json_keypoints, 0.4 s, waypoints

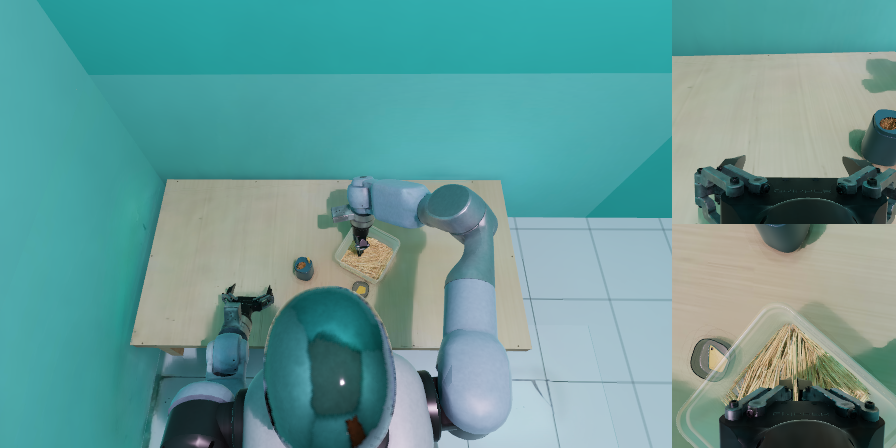R 501 -113 41, -17 3 -99, 98 7 -17, 6. L 413 222 95, 79 -9 -60, -14 -99 -2, 104. Camera -42 -8 1335, 45 -3 -89, -10 -100 -2
{"right": {"points": [520.9, -117.5, 158.7, 487.6, -114.4, 42.7, 513.6, -112.5, 38.3]}, "left": {"points": [317.5, 233.0, 167.7, 404.2, 160.5, 93.9, 420.9, 282.9, 96.8]}}

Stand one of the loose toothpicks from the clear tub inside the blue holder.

{"right": {"points": [518.0, -120.4, 147.6, 484.8, -117.6, 31.5, 510.9, -115.7, 27.2]}}
